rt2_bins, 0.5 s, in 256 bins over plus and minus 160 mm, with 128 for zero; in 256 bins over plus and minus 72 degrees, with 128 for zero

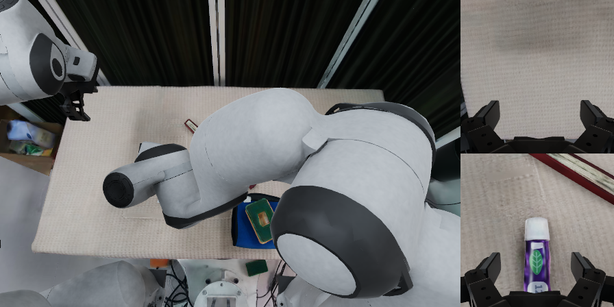R 353 180 67, 43 -7 -90, -16 -99 0, 75. L 488 396 210, 2 2 -100, -100 1 -2, 85. Camera 106 -10 857, 36 1 -93, 5 -100 1

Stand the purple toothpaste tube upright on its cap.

0 128 128 105 128 128 128 31 128 128 128 128 128 128 0
